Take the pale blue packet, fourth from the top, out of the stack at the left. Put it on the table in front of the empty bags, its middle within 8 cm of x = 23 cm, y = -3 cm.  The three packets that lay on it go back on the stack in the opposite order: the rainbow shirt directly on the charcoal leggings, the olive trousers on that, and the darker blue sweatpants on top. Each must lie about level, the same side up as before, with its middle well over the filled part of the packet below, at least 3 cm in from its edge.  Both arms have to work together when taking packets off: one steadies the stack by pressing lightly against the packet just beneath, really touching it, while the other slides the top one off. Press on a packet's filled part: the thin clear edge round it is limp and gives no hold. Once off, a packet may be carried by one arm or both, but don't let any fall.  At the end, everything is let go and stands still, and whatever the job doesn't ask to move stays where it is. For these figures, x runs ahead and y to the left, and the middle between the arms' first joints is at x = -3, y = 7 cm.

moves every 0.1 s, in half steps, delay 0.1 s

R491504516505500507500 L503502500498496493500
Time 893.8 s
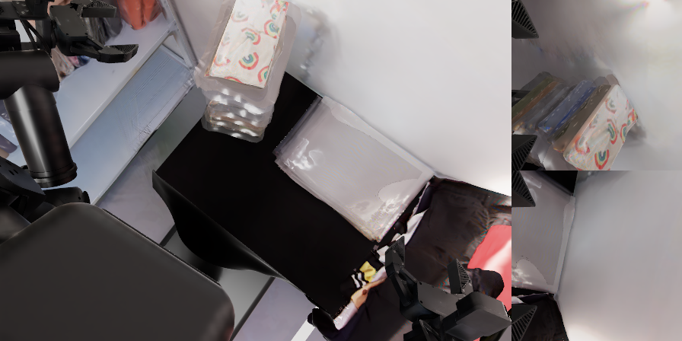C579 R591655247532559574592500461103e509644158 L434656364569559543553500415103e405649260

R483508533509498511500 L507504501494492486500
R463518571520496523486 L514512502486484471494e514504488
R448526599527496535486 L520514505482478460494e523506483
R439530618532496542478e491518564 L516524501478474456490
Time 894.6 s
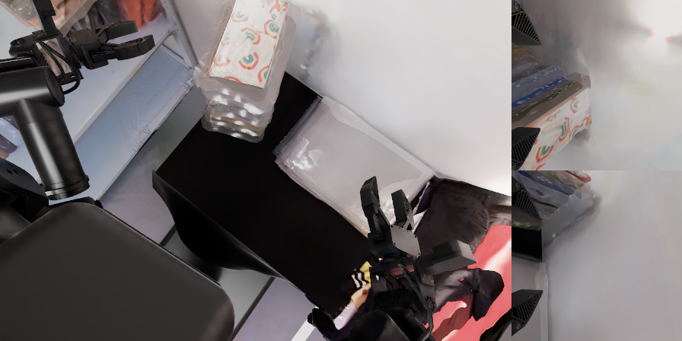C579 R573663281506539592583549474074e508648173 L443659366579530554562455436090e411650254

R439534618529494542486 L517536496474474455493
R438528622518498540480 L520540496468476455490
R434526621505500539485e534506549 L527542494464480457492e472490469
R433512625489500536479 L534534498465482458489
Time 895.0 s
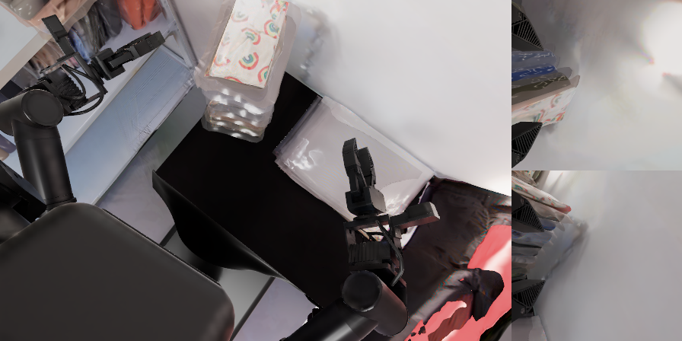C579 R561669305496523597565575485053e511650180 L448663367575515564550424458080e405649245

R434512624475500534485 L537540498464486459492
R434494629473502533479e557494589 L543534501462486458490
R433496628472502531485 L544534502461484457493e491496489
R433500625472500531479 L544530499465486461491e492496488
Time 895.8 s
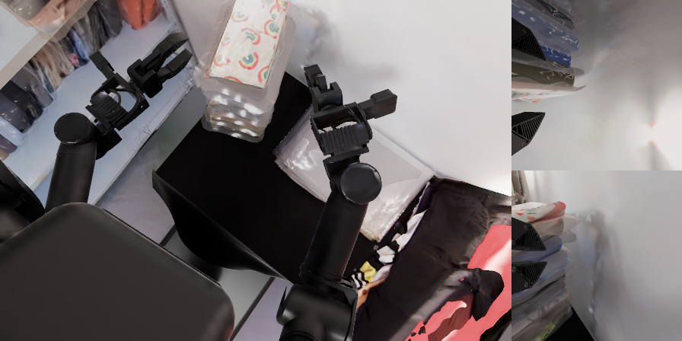C579 R536673353481553583520585451009e530642216 L461672368567507574506400504061e404648241

R476494551489498506494 L505508494
R491502522494500503500 L501506496
R499500507 Le487496502
Le487496502
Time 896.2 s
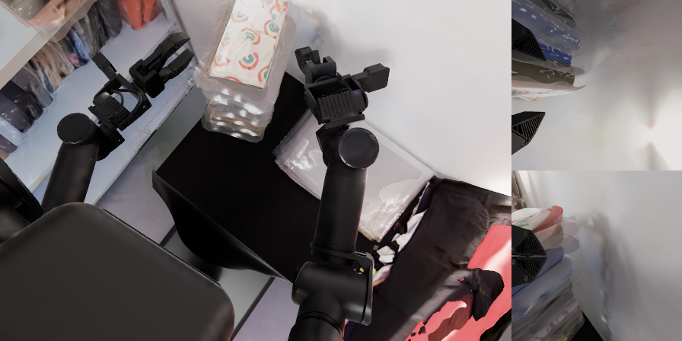C579 R531672362478557579516582445000e536635226 L462673368567507574504400505060e401647241

hold
hold
hold
R493502499 L507500498
R487502499500502500500 L514500494
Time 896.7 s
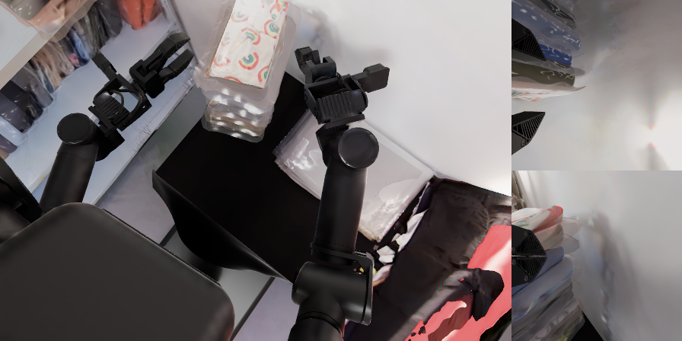C579 R531672362478557579515582445000e535635226 L462673368567507574505400505060e399647241

R470502497500504500500 L532500486e487494494
R456502495500506500500e493512483 L546500479e484494491
R453502492500504500500e495510485 L554502470
R459504492499504499500 L548502473
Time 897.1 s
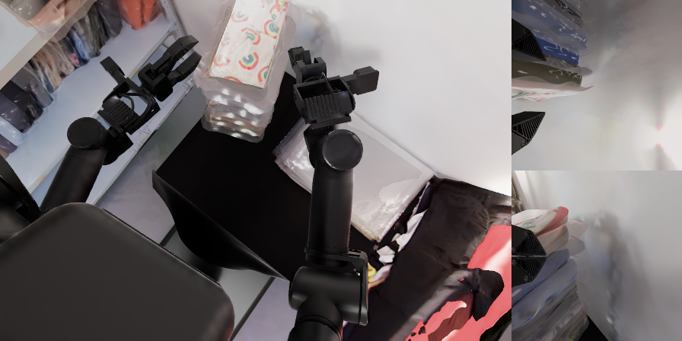C579 R526672362481557580513582445000e534637224 L468673365567507574505400505060e398646240

R476502497 L537502483e490496499
R482500500e514496496 L526500489e476494508
R494498500e528490499 L519500491
L512500492
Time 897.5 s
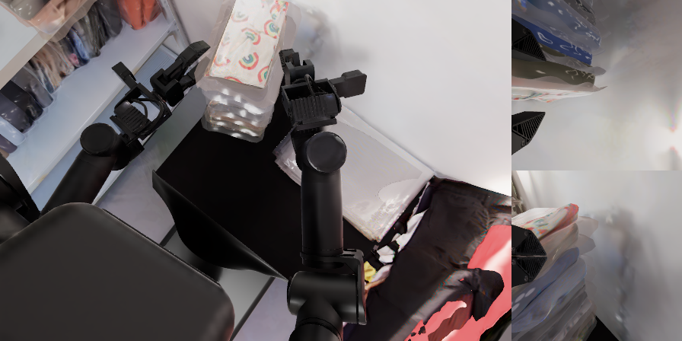C579 R521673361482557580511582444000e534637223 L475674363567507574505400505060e397646240

R500494500 L506500497e481496509
R500496500 Le481496509
L503500497
hold
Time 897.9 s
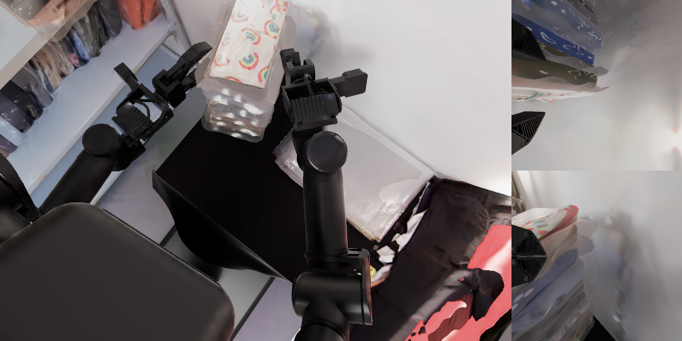C579 R522673361482557580512582444000e536637223 L475674362567507574505400505060e395645241

hold
hold
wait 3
R494500500
R489500501
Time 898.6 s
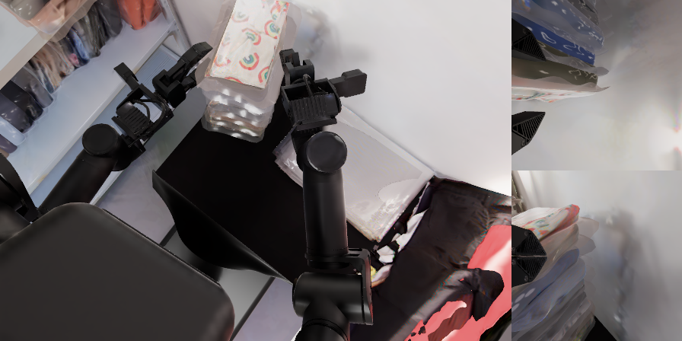C579 R522673361482557580512582444000e536637223 L476674362567507574505400505060e394645241

R473500503 Le471492517
R460500502e507494507 Le463488523
R453500504e512490508 L504502496
R461502505
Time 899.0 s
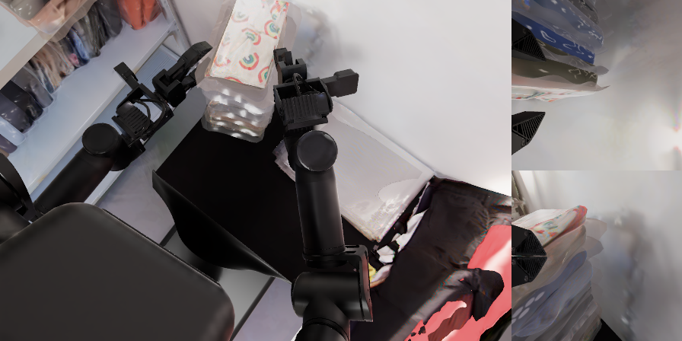C579 R517672361482557580511582444000e535637224 L476673362567507574505400505060e391644243

R456502504 Le473490518
R453502504 Le467488524
R456506501e501492511 L503502497
R459508501e508490512
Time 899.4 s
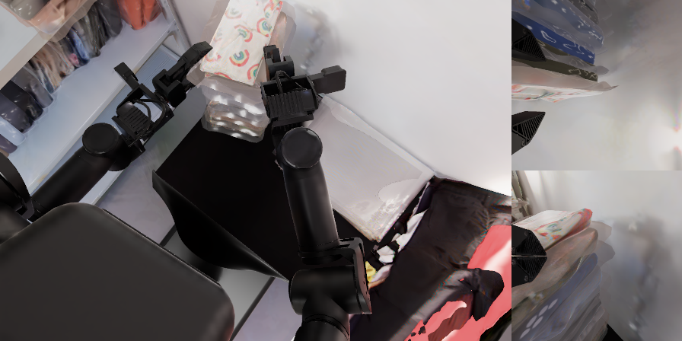C579 R510672363483557580511582444000e535636225 L476673362567507574505400505060e388643245

R477512498 L497500500
R493516499 L494500500e473488518
R503524497 L490496499500500500487e471486517
R504526496e517490502 L490494496501500501487
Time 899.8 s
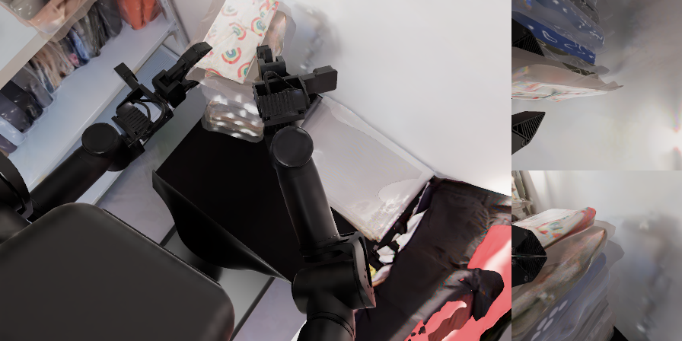C579 R507673363482557580512582445000e536634227 L476673362567507574504400505059e386642246

R501520496e520488505 L489492498500500500475
R506514497 L486492498500498500481
R504512496 L485492502501498501472
R504512496 L487494502500498503480
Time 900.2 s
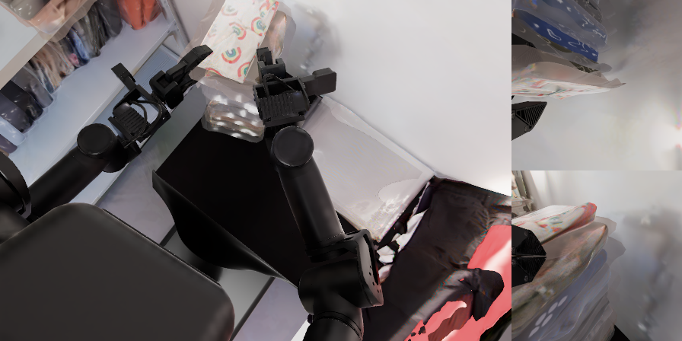C579 R507675363482556581512583445000e538633227 L475672360568507573504400505033e383641246

R504512496 L489494506500498500480
R504512496e519488506 L490498505500498500485
R504512496e519488506 L490502505499496501486e485492511
R504510496 L490504505500496503486e485492511
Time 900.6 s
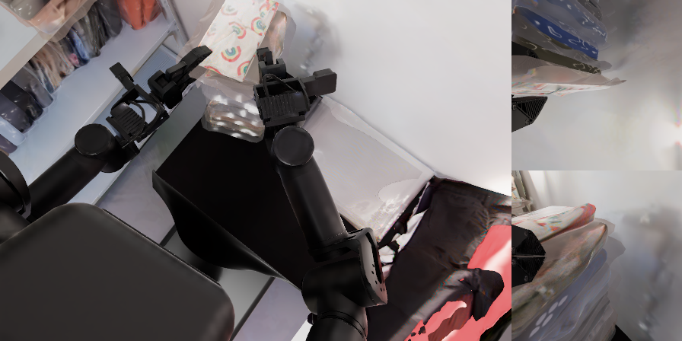C579 R507675363482556581511583445000e540632228 L474670360568506573504400505024e383640246

R503510497 L493504505
R501510496 L492504506
R501510496 L493504505
R501508496 L493504505
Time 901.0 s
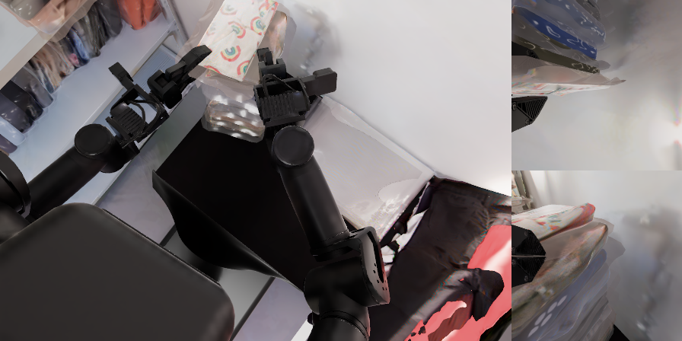C579 R507675363482557580512582445000e540632228 L474670360568507573505400505024e381640247

R501508496 L496504502
R500506497 L497504500
R501504499
R501504499
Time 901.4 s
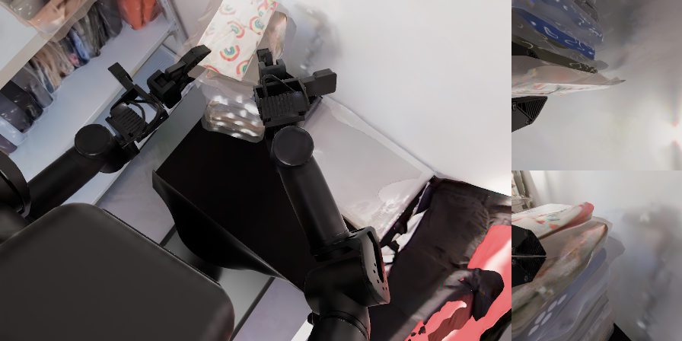C579 R507676363482557580512582444000e540632228 L474671360567507574505400505024e381639247

R501504499
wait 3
L493500493
R501504499 L487500485
R501506499 L471500463
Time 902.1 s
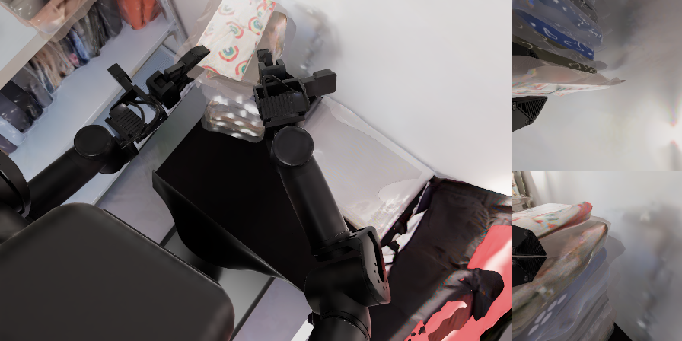C579 R507676363482557580512582444000e541631228 L472671360567507574505400505024e380638246

R500506500 L459498447
R500506500e513488506 L447498430
R500504500e515486508 L444496422
L439492412
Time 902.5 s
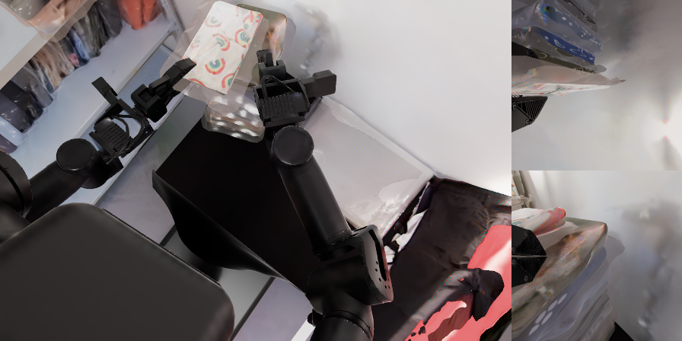C579 R507677363482557580511582444000e541631229 L463671350566507574506400505024e374632238

L436490410
L434488408
L435486411
L435484411
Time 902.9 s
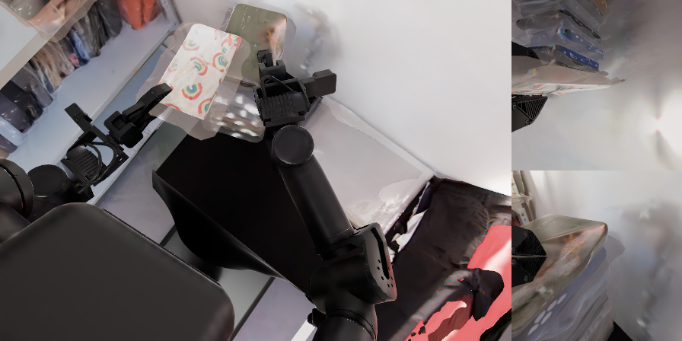C579 R507677363482557580512582444000e542630229 L449671333566508574506400505024e366618225

Re513488506 L436486413
R499502499e515486508 L440478414497504500490
L445468415494506500490e469398477
R499496499 L457488426493510502490e470418497
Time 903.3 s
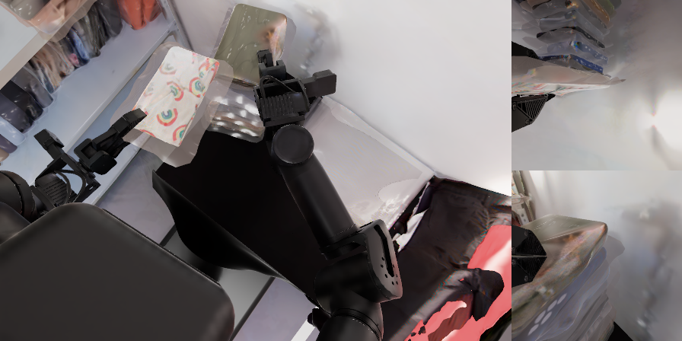C579 R507677363482557580512582444000e544628230 L436668316567509574506400506024e361603217

R499490499 L468518434490512505490
R499476499 L478566447489512503490
R499462501 L484602456490512502490
R511454502 L492620461493510502490
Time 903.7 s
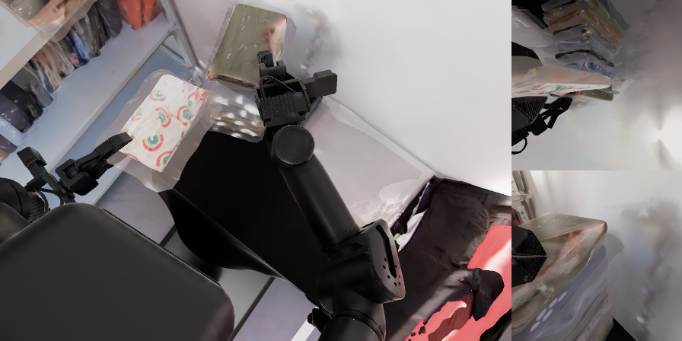C579 R508676361483559579512581442000e545628229 L428677303571517568511402514024e358595218

R523450502 L495618466494510500490
R553462492e544482481 L495620466493510499490
R573470485e554482470 L496622469493510499490
R576480485510500498514 L497622470493510499490e541592535
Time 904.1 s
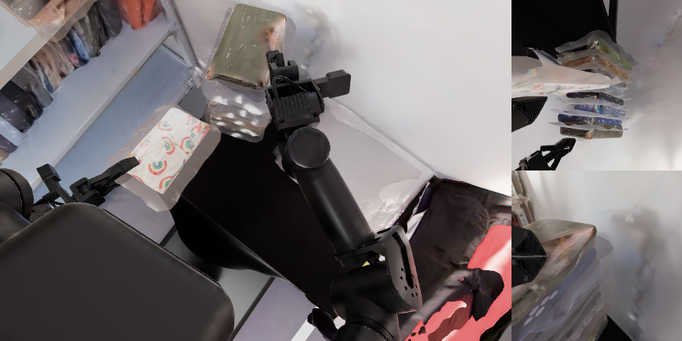C579 R515673359482559579512581442000e551626226 L423704294575524562515403519024e360609224

R560484487513500501508 L499620472493510499490e550594537
R529498489521502503520 L499610483496506499490
R508506494530504506514 L505600488497506497490
R483520492533504508529 L514578499
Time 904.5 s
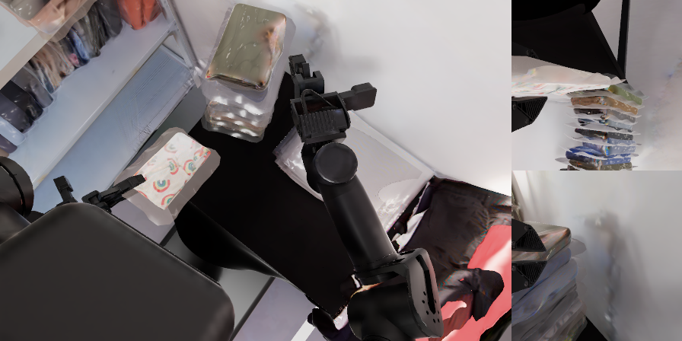C579 R527672356484550585511587451014e557627218 L419728286578529556519405523024e369625232

R483524492532504507522 L520560507500500497490
R481526494532504507532 L523538513501500499514
R479520497534504507522 L523526513500500500509
R477522495532504507531 L523524510496502510525
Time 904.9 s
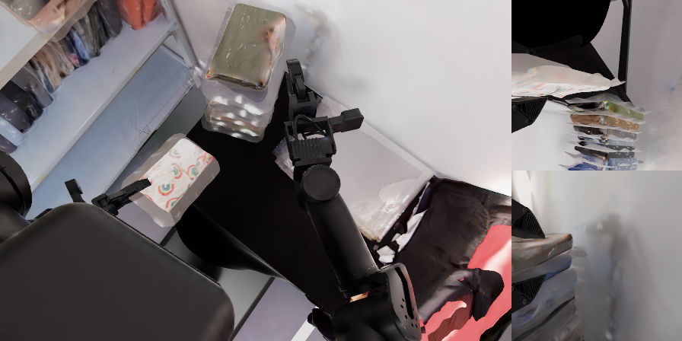C579 R526678354485528595506596473046e551633213 L419740286578531555521405524028e377635239

R477522495532504507522 L524526506495504517519
R482514500524502506520 L516522501495502520526
R486508501516500503511 L508526494494502524517
R490492505509500502506 L493516483496502513512
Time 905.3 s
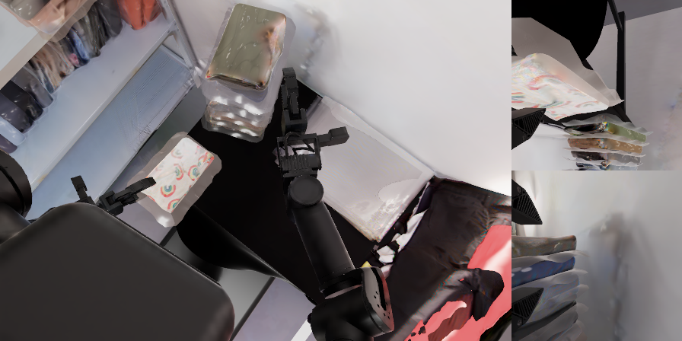C579 R523684353487510599502599490075e544638213 L420748286572545552536411528055e377635238

R490486508 L482506475499500501505
R490482508 L470510470
R492478509 L472506472
R492480509 L476504476
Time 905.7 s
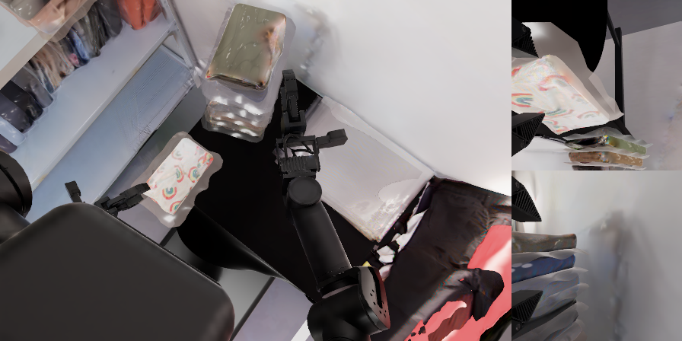C579 R523685352487509599501600491078e543638214 L414750281570549551540413529063e376634236

R493484507 L482500481
R497488506 L495498490
R500492503 L506498497
R501496501 L511496502
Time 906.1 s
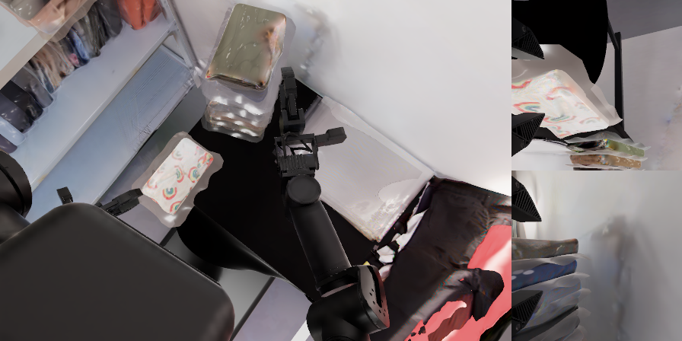C579 R522683353487507599501600493078e542638214 L409751278570550551540413529063e377634237

L511496502
L511496502
L511496502
L510498504
L509498502
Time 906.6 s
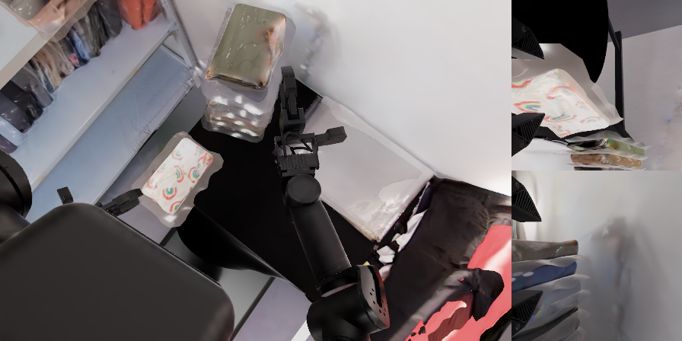C579 R522682353487507599501600493078e542638214 L409751278570549551540413529063e377634237

L504498501
hold
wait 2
L501482499
L500464497
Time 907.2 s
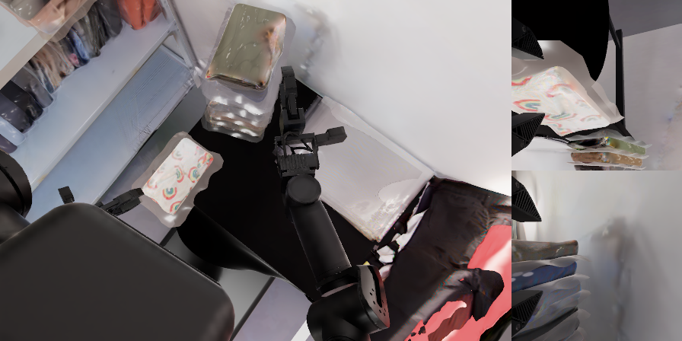C579 R522682353487507599501600493078e542638214 L411750278571548551539413529063e376633236

L492424500
L490394502
L504392525500500503495
L517408547499500504495
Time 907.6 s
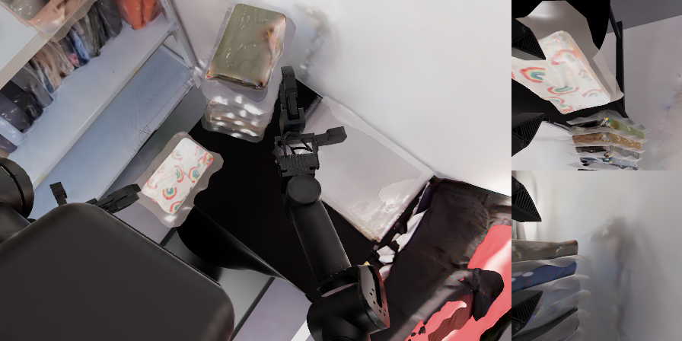C579 R522682353487507599501600493078e542638214 L412735280571548551539412529063e366621229

L540424584500498503489
L549436601500498503491e491482495
L560440613501498501487e501502501
L558440620501494501491
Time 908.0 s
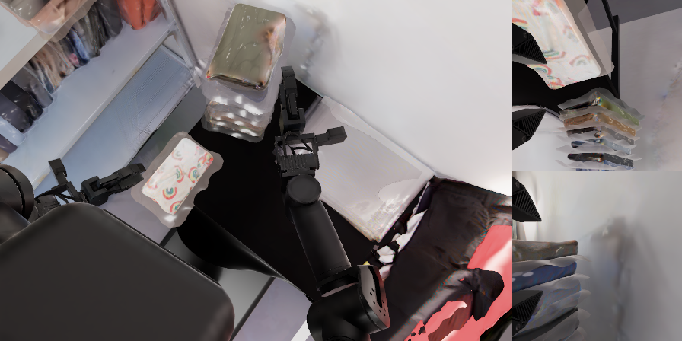C579 R522682353487507599501600493078e542638214 L421721296569552551541414531052e361612227

L564440620501494501487
Re509492505 L566440621501496501490
Re510492507 L564440623503498500486
R494498500 L564438626503498500490
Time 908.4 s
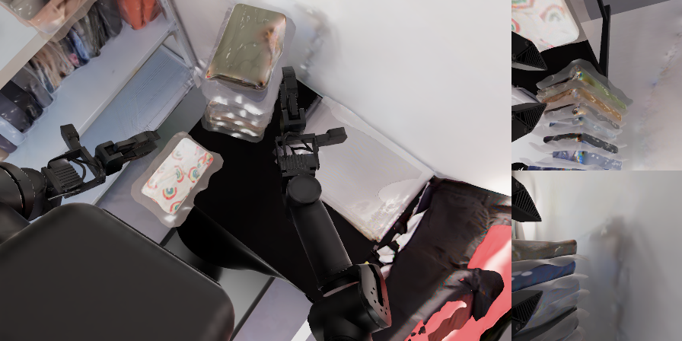C579 R523683353487507599500600493078e543638214 L433711318566554552541416534038e362616231

R497498500 L564438626501496501487e526552545
L567436625501496501491e534558549
L569434627504494498487
L569434627504496498491
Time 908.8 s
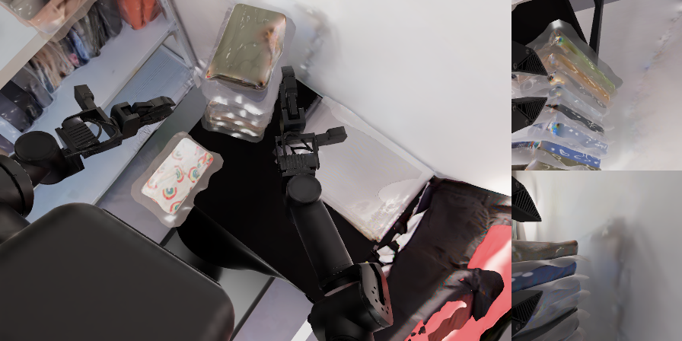C579 R522682353487507599501600493078e543637215 L445702340563556553542417537024e366625241

R490500502 L570436625503496500487
R483500504 L567438625501496501491
R466500507 L568438618501496501491
R458504508 L568438616503496500495
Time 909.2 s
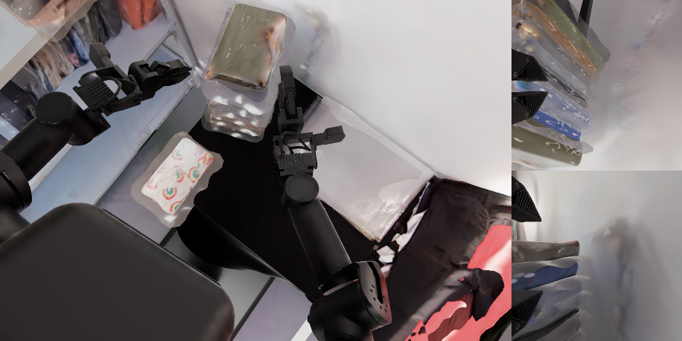C579 R520682354487507599501600493078e543637215 L458691363561558555542418539010e373634257

R462506506 L569452579503498500491
R472506504 L568464548503498500495e557528541
R485506502 L552482514e543524515
R489504501 L537490501
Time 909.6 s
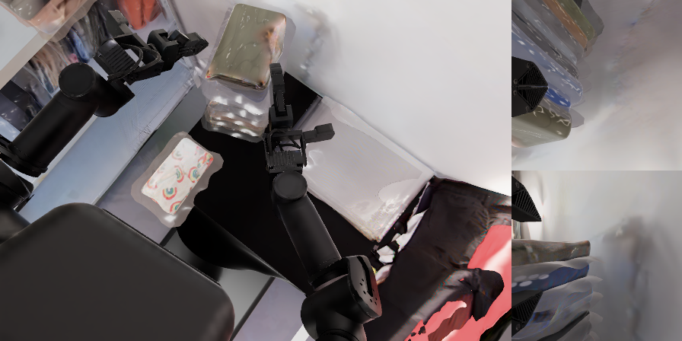C579 R514682355487507599501600493078e539638217 L470683376560558556543418538000e382639269

R494504500 L517498496
R496504499 L507498498
R496504499
R496504499
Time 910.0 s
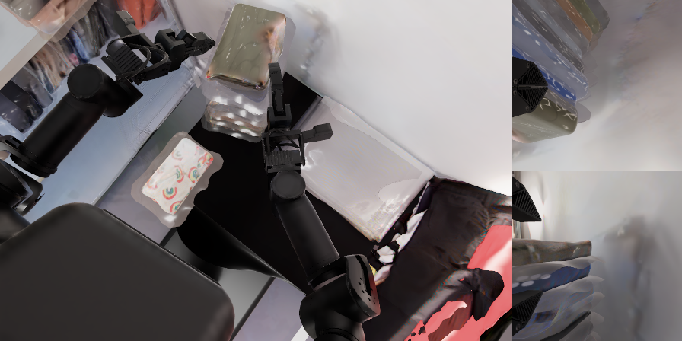C579 R514682356487507599501600493078e539638217 L474683376560557556542418539000e385641269

R496504499
R496504499
R496502499
R496502499
R496502499
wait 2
L504500498
L510500495
L523500486
L533500481
L537500480
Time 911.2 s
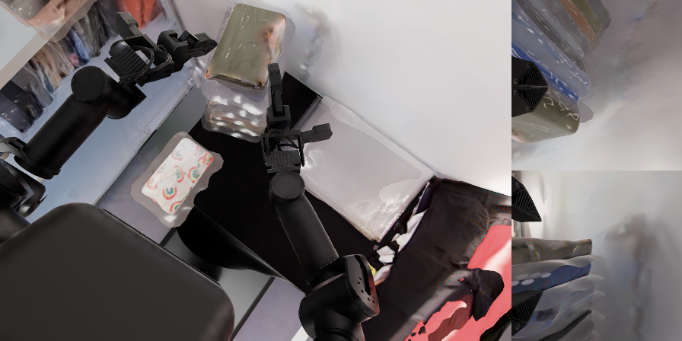C579 R514683355487507599501600493078e539638217 L476683375559557557542418539000e387642269

R499500501 L537500480
L536500481
L536502481
R503498500 L521510489
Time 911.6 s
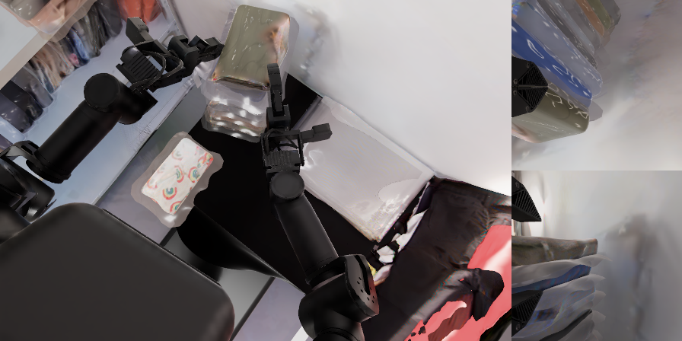C579 R513683355487507599501600493078e539638217 L482683372559557557542418539000e390644267

R506498497 L510518492
R507494493501500499487e518494498 L497526497
R509492490501500499487e521494495 L494530497
R511488491501500499475 L497526497
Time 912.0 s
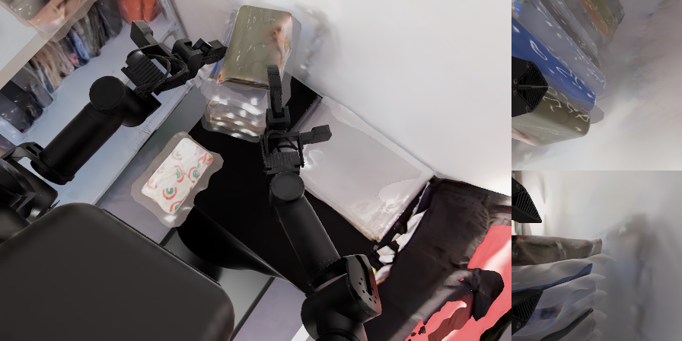C579 R513683354486507599500600493073e540638217 L484685371560557557541418538000e391644267

R514486491501502499481 L497520497
R515490492501502499472 L500510497
R514490494500502500480 L500506497
R513492498500502500480 L500504497
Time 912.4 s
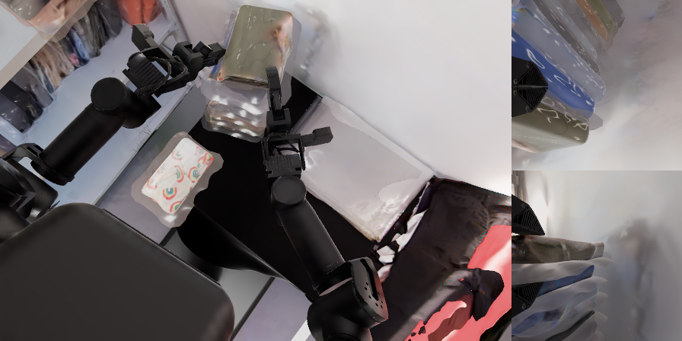C579 R513681352486507599501600493046e542638215 L483687371560557557542418539000e391644267

R511494499501502499486 L500504497
R511494502501502499486 L500504497
R511494502501502499486 L500504497
R511494502 L499504499
R511494502 L499504499
R511496502
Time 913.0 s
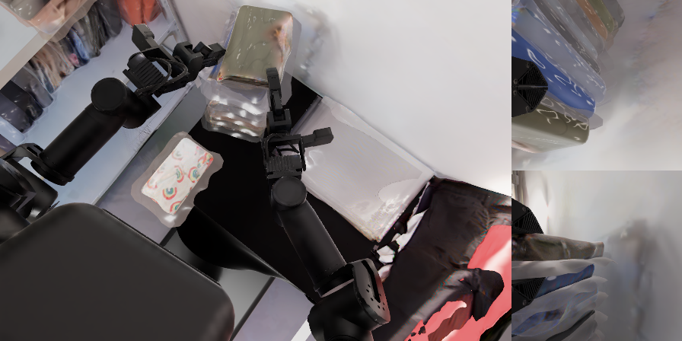C579 R513681352486508599501600492043e543638214 L483687371560557557542418539000e391644267

R509496502
R506496503
R504498501
hold
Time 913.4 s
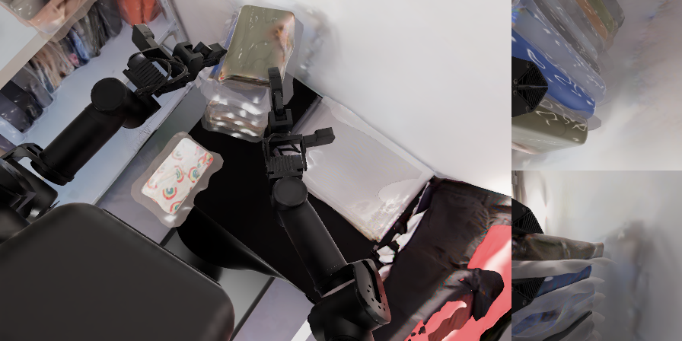C579 R514681352487507599501600493043e543638214 L483688371560557556542418539000e391644267

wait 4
L500504500
R508500485 L500506500
R516500471 L500506500
R526502448 L500506500
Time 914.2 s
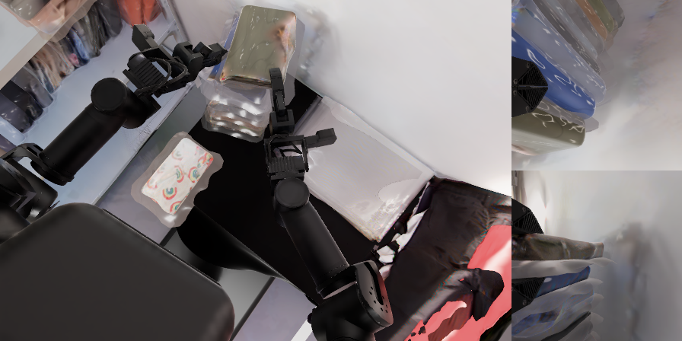C579 R516680350487507599501600493042e545638212 L483688371560557557542418538000e391644267

R530502430 L499506499
R540500417 L499506499
R542496409 L499506499
R546494404e535488402 L499506499
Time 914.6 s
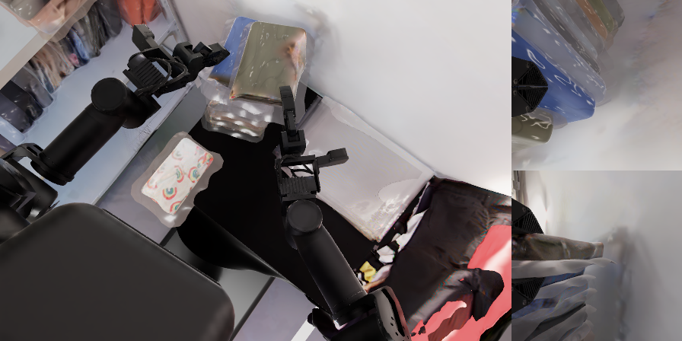C579 R523680337487507599502600493042e552637199 L483688371560557557542418538000e391644267

R546494401e530484401 L499506499
R549496398 L499506499
R544492397 L499506499
R536486395497504503490 L499506499
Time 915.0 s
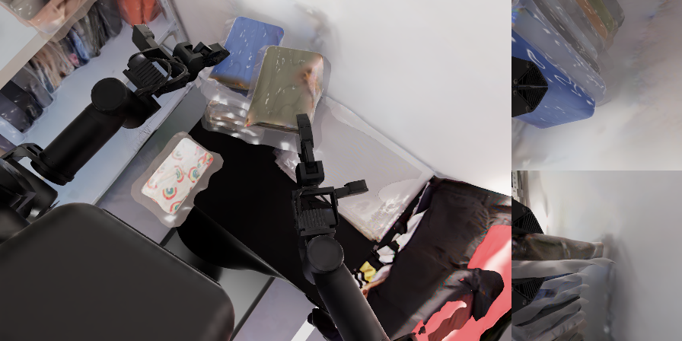C579 R533677317487507599502600493042e560632181 L483688371560557557542418538000e391644267

R530480389494506503490 L499506499
R518500382493510505490 L499496499
R514520378493512505490e494462408 L499486499
R505550372489512506490e483472420 L497472500
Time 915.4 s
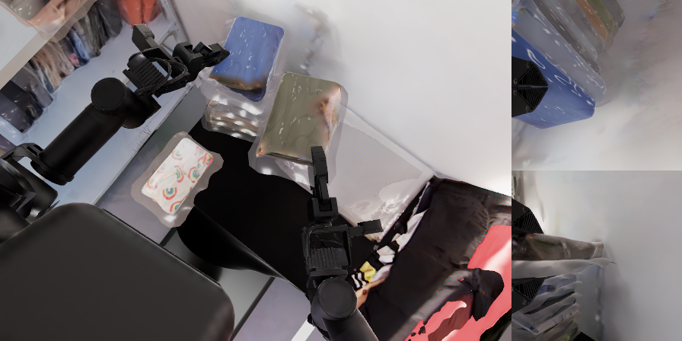C579 R540675296492508599500600491042e564623164 L483688371560557556542418539000e391644267

R509564371489512506490 L496460504
R508574369489512506490 L474456517
R509574371490512505490 L454462524
R509578368489512503490 L435478527506498497514
